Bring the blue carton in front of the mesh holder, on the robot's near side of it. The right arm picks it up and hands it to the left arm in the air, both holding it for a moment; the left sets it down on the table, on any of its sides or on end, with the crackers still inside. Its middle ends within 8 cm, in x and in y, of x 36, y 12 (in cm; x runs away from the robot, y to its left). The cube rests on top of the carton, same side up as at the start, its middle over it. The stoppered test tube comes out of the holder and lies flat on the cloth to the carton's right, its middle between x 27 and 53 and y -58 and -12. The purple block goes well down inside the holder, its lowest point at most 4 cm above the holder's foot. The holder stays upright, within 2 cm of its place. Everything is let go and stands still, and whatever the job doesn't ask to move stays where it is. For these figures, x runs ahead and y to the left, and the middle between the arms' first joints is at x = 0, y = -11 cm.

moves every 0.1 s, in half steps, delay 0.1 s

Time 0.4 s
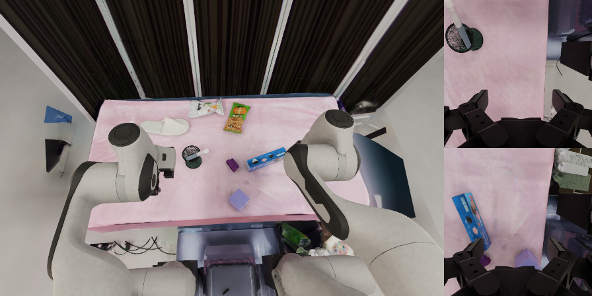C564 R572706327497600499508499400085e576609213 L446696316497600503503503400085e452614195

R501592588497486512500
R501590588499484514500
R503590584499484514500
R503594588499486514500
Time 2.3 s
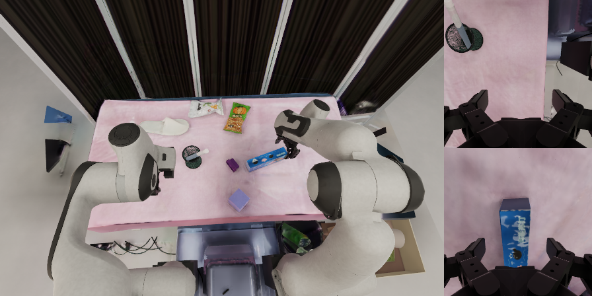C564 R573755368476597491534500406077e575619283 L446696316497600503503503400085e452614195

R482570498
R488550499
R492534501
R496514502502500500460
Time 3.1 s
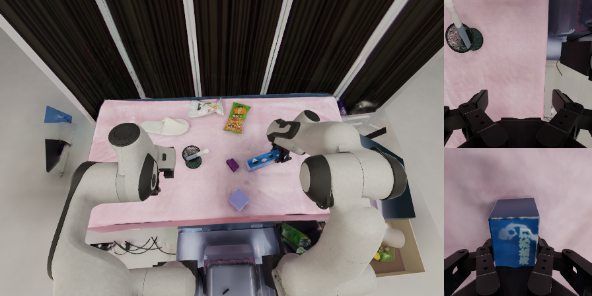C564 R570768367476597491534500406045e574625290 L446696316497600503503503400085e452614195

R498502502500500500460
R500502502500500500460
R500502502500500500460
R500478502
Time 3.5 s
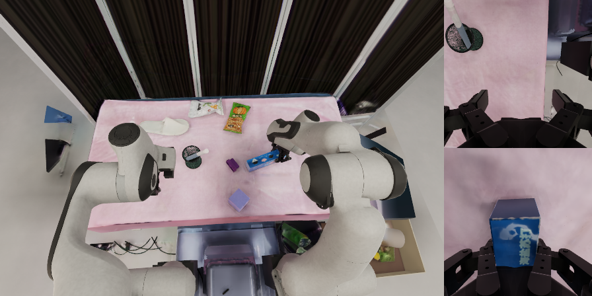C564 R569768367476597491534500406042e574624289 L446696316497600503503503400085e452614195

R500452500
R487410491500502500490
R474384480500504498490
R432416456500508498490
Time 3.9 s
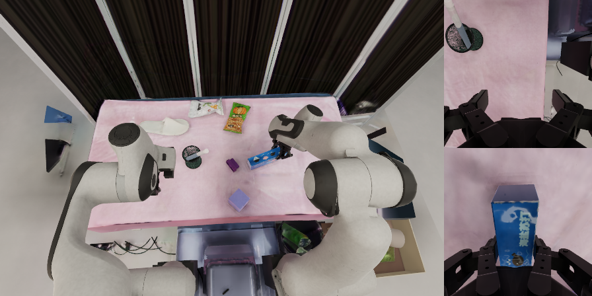C564 R568757367475597492533501406042e573620283 L446696316497600503503503400085e452614195

R403454440498514498490
R384492429498516498490 L513514507500500496500
R388492437502516500490 L527530514499500492500
R391486439502516502490 L552560528499500486500
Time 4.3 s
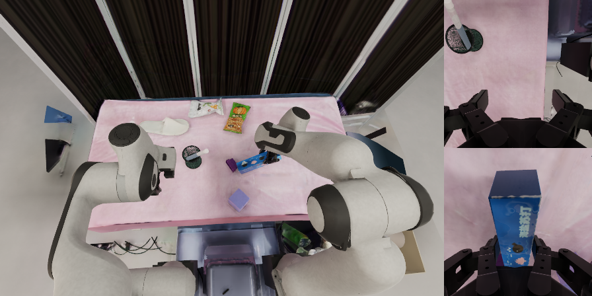C564 R547748356476597493524499403042e570612270 L447697316499600503503503400085e452613197

R390488437502516500490 L565576537499500482500
R386490437500516498490 L576584542498500478500
R386490437500516500490 L576582542498500478500
R395490439500514500490 L574578540500500480500
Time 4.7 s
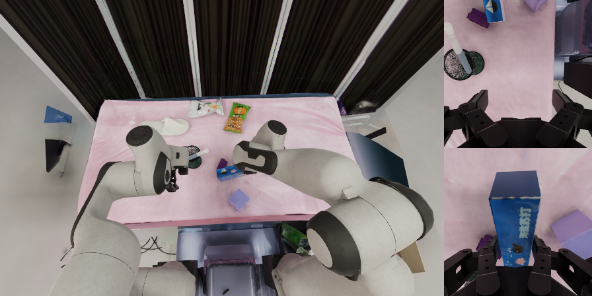C564 R523746343475597496513499401042e566609261 L461713323512599501503501400085e450608210

R399490442502514500490 L570578540500500480500
R422492454502512500490 L553558530501500484500
R445494468502510500490 L536540523499500488500
R483496489 L517510511
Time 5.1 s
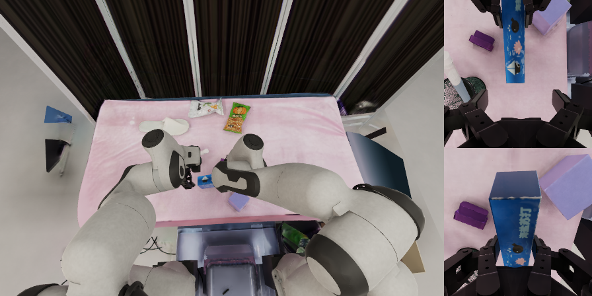C564 R504744332475597499504500400042e562608256 L473727329524597501504500400085e449605227

R498496498 L506502503
R504498502
R504498500
hold
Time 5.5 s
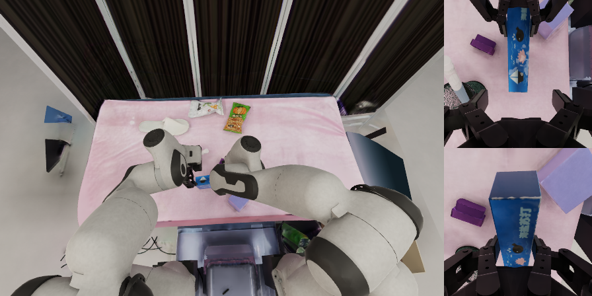C564 R502744331475597500502500400042e562608256 L474728330526597501504500400085e449605229

hold
hold
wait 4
L506522500500500500483
L512544497500498500483
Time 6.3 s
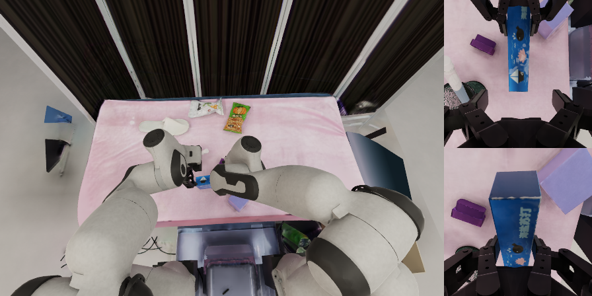C564 R503744331475597500502500400042e562608255 L474728330526597501504500400083e449605230

L518568497500496500487
L520572498
L516552501
L510536503500498500500
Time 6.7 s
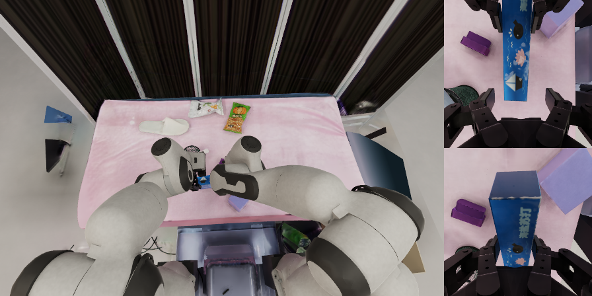C564 R503744331475597500502500400042e562608255 L478740329526597501505500400068e451605238

L504512504500498500460
L504504504500500500460
L502500502500500500460
L502502502500500500460
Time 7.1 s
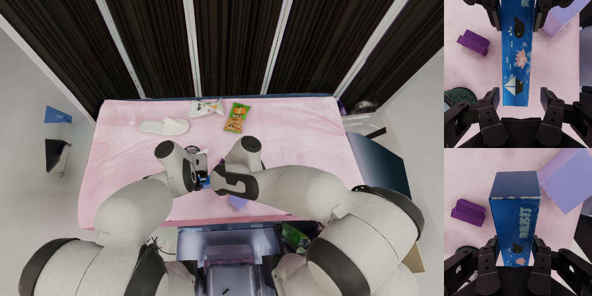C564 R503744331475597500502500400042e562608255 L478743329526597501506500400051e452606242

L500502502500500500460
L500502502500500500463
L502502502500500500472
L502500502500500500481
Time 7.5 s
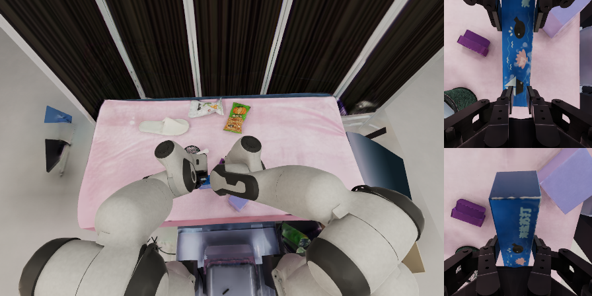C564 R503744331475597500502500400042e562608255 L479743329526597501506500400015e452606242

L500500500500500500490
hold
hold
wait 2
L500502502499502490540
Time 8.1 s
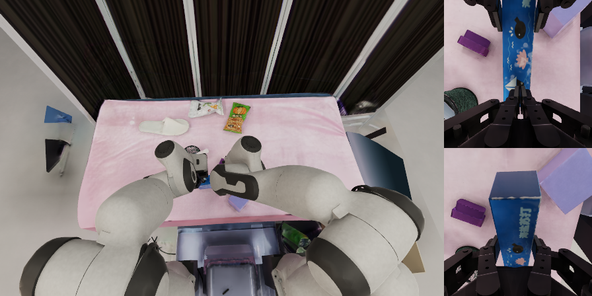C564 R503744331475597500502500400042e562608255 L479744330526597501506500400001e452606243

L502504502500502480540
L500506506502502472540
L502506506502504472540
L505504508502504472540
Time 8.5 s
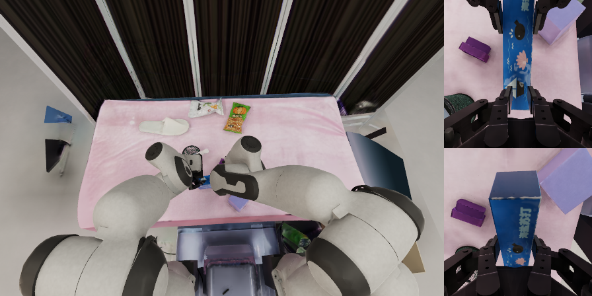C564 R503744331475597500502500400042e562608255 L479744330539592501505499400026e452606245

L503504508502504472540
L511520507502502478535
L520532504501502484527
L535548505499502492518
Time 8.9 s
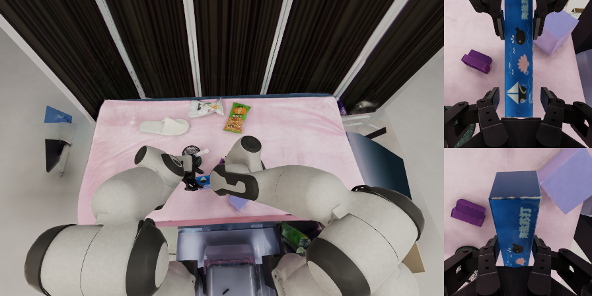C564 R503744331475597500502500400042e562608255 L481748331555583501502500400064e452608253

L539550505500500496510
L529542506
L520530502
L508510503502500502460
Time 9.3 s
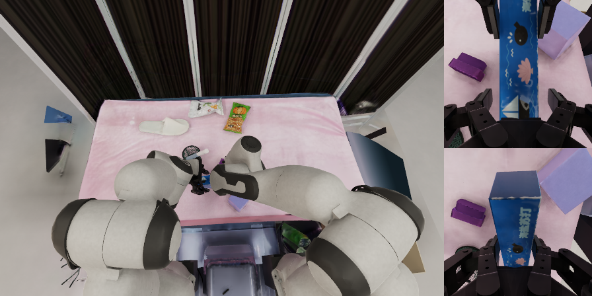C564 R503744331475597500502500400042e562608255 L487756331557582501502499400074e455611261

L502504504500500502460
L500500502500500500460
L500500500500500500460
L500500500500500500460
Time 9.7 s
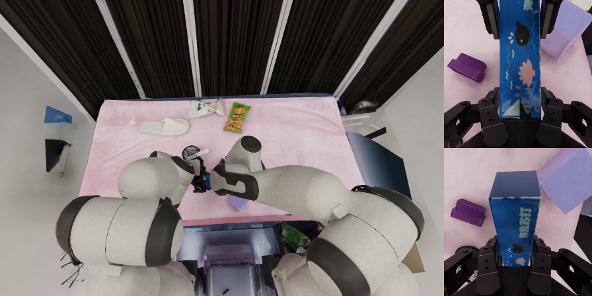C564 R503744331475597500502500400042e562608255 L487757331556583501502500400048e456611262

L500500500500500500460
L500500500500500500460
L500500500500500500460
R500498500500500500540 L500500500500500500460
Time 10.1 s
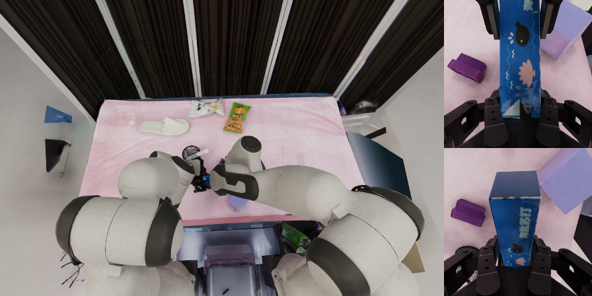C564 R503744331475597500502500400042e562608255 L487757331557582501502500400041e456611262

R500498500500500500540
R500498500500500500540
R500500500500500500536
R522490500500498500527 L475498494501500508490
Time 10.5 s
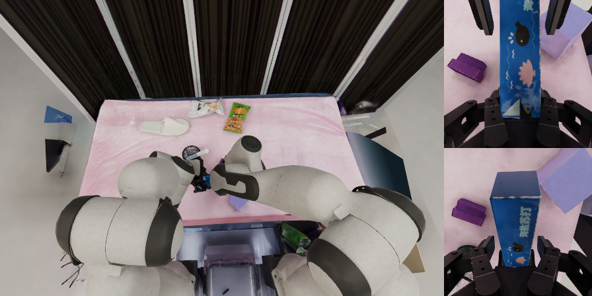C564 R503743331475597500502500400063e563608254 L487757331557582501502500400041e456611262

R546476500500498500518 L451496488499500514490
R569476480501478494509 L409490473498498526490
R573486458505456486500 L387484465499498532490
R549514442508444479500 L372488462499500536490
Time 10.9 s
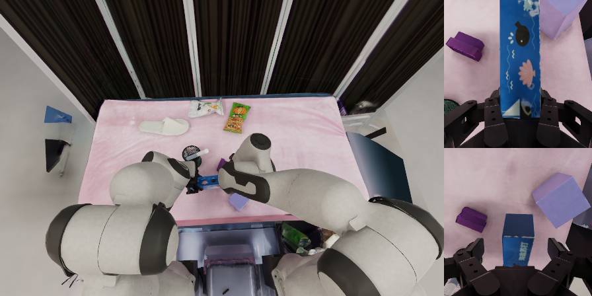C564 R512740329478598498514501401085e566606249 L474757328545589501503500400041e454609258

R531528441510440479500 L376494462497500534490
R519536440508442479500 L422530478498500524490
R519534444508442481500 L469562489499500510490
R519524458509456485500 L502564498
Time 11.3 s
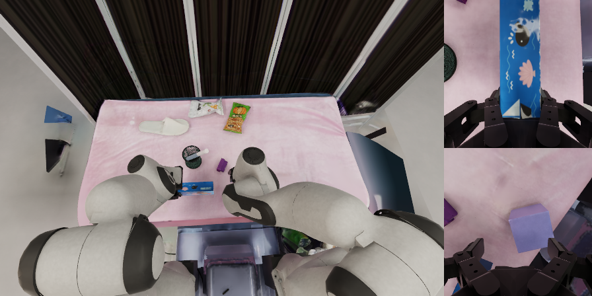C564 R519746316494600498555501417085e568605243 L454759322526596501503500400041e450608252

R512516471507470489500 L500544506
R507508487504486496500 L501512510
L500510502
L500508500
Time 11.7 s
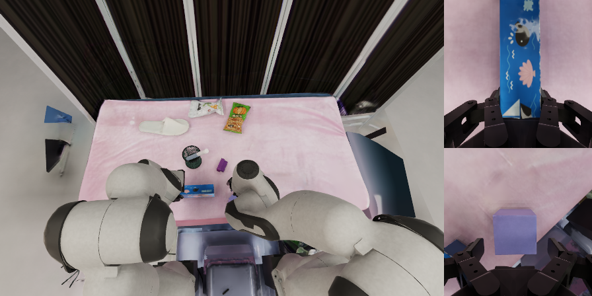C564 R521749311501600501570500429085e568605241 L454767322526597500503500400041e452611262

hold
hold
hold
hold
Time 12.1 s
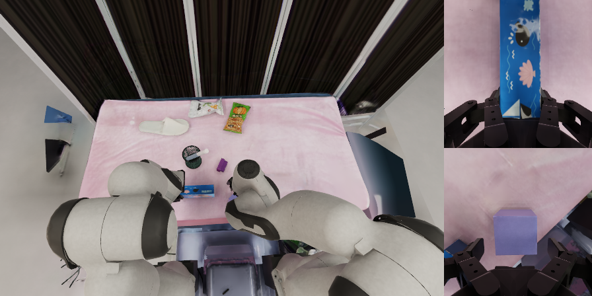C564 R521748311500600501570500428085e568605242 L454768322526597500503500400041e453611263

R498524500 L500498500500500500525
R496548500500498500500 L500498500500500500525
R496572500 L500500500500500500525
R498574502 L500500498500500500518
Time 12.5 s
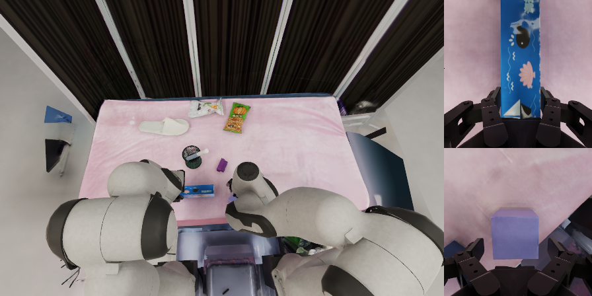C564 R521755310500600500571500429085e565606247 L454767323526597501503500400052e452611263

R498552504 L494478499500500500509
R498536504 L488454499
R498514504500500500460 L474422496500500500519
R500506502500500500460 L463408491498500500519
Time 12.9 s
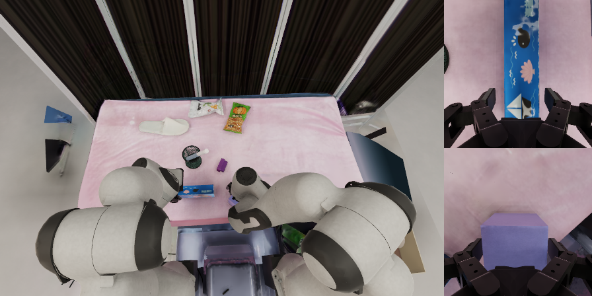C564 R521764311500600501571500429083e561609259 L452761323526597501503501400067e450609256

R500502500500500500460 L434412483498500500516
R500502500500500500460 L412422477498500500507
R500502500500500498460 L393438473
R500502500500500498460 L393440473
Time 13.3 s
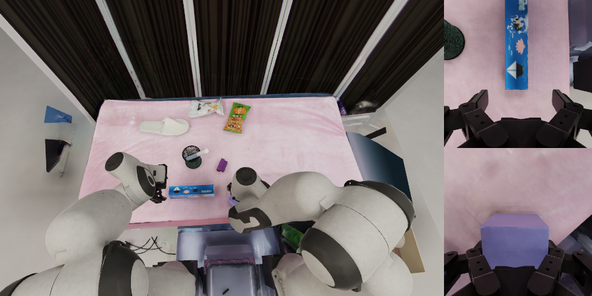C564 R521765311500600501571501429065e561609260 L437744320526597501504500400085e444605235

R500502500500500500460 L398442476
L398442476
L424458482
L449470488
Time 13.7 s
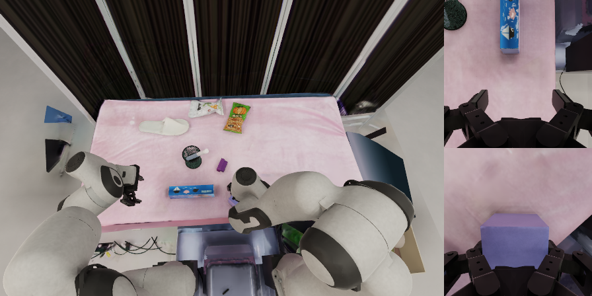C564 R521765311500600501571500429065e561609260 L416732315525597501504500400085e443605225

L482490496
L494496499
hold
hold
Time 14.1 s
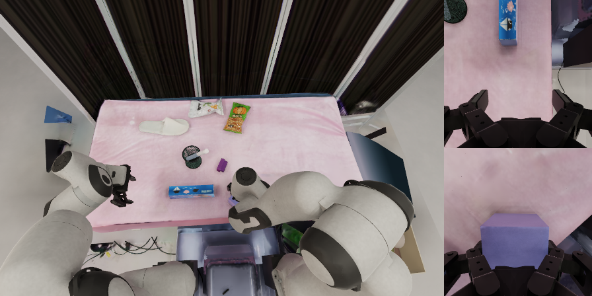C564 R521765311500600501571500429065e561609259 L411730314525597501503500400085e443606223

hold
R500478500
R500454500
R490410501500504498490
R478384502500508498490
R437402509498524500490
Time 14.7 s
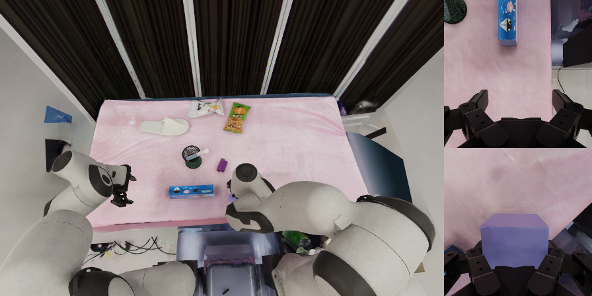C564 R519753312500600501569501428065e564607250 L411730314525597501503500400085e443606223

R403434516498538500490
R378478524498544500490
R376490528498546498490
R378494528500548498490
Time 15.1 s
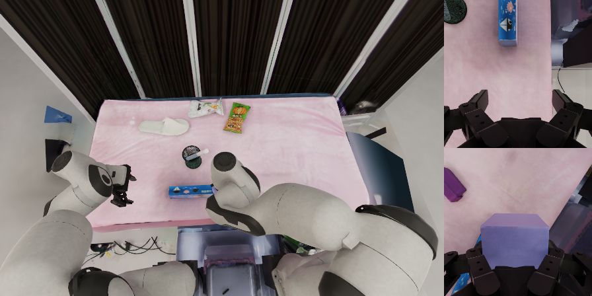C564 R499742315500600500546501411065e562607247 L411730314526597501503500400085e443606223

R378492528500548498490
R376490526500546498490
R380492526500546498490
R421522521500530498490
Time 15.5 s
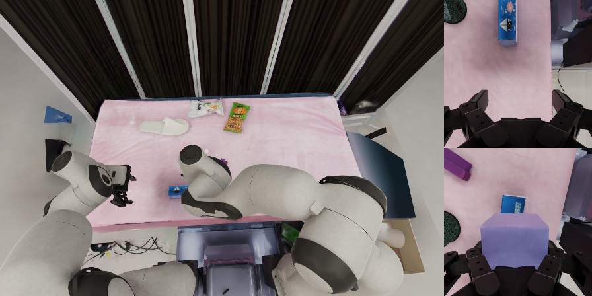C564 R474741321500600500513500401065e553612262 L411730314526597501503500400085e443606223

R463552511500512498490
R498554504
R496530504
R498506500
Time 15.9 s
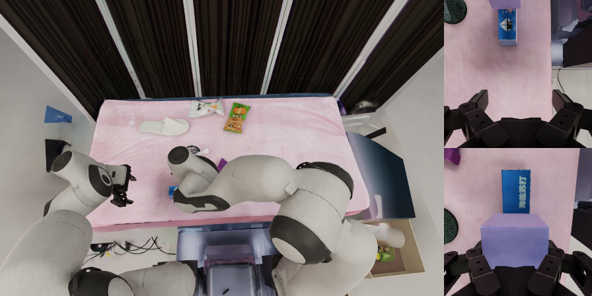C564 R466751323501600499503499400065e546618271 L411730314526597501503500400085e443606223

R498504500
hold
hold
hold
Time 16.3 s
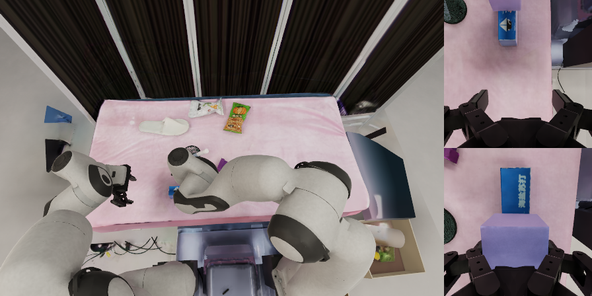C564 R466752323501600499503499400065e546619272 L411730314526597501503500400085e443606223

hold
R500498500502500500521
R500498500502500500521
R500498500500500500521
R500496500500500500514
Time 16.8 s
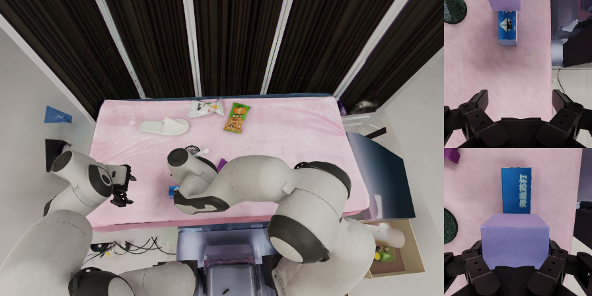C564 R466752323501600500503500400076e546619271 L411730314526597501503500400085e443606223

R500476498500500500505
R500456498
R502426506498502498470
R503412516498504496470
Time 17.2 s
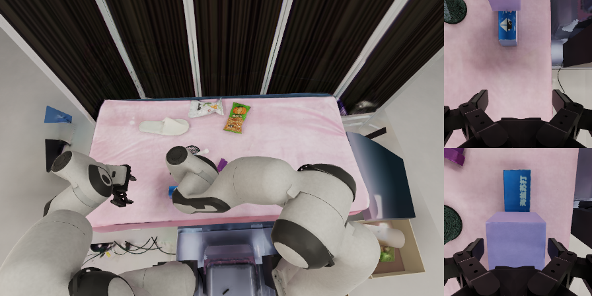C564 R466746323501600501502501400084e547617269 L411730314526597501503500400085e443606223

R509426557497514490473
R513448587497522484483
R515474613496526478492
R514478617496526478500
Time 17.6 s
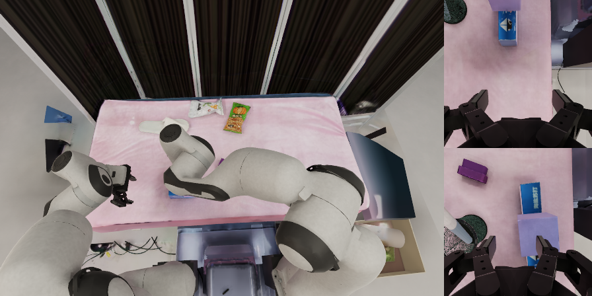C564 R469732336509600498490499400055e548617270 L411730314526597501503500400085e443606223

R509474610496526478500
R509474604496524480500
R506482578497518484500
R503488554499512488500
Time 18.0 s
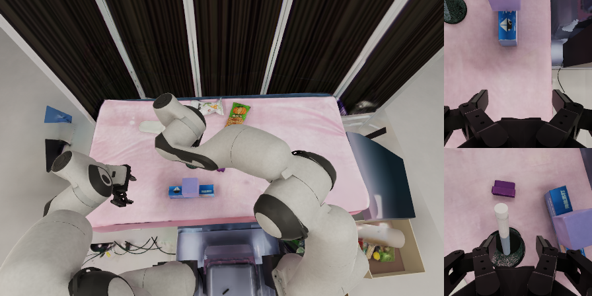C564 R472727358522597493472499404055e542627282 L411730314526597501503500400085e443606223

R500492522500506494500
R497496506
hold
hold
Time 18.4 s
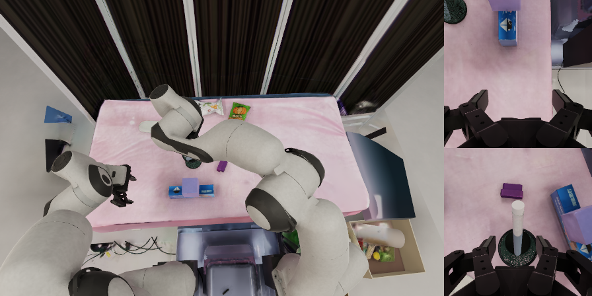C564 R472726363525596492468500405055e538632286 L411730314526597501503500400085e443606223

hold
hold
R506524498500500500487
R511546493500500500487
R515568491500500500491
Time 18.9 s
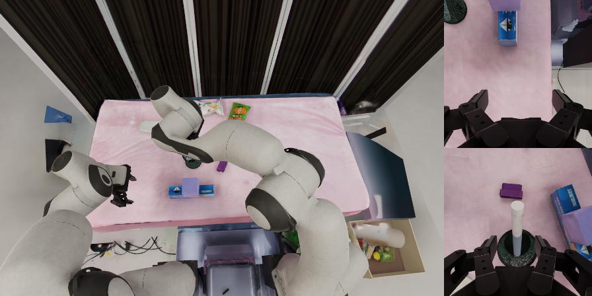C564 R473729362525596491468500405047e538633286 L411730314526597501503500400085e443606223

R515568493
R514548497
R510532499
R504512502502500500460
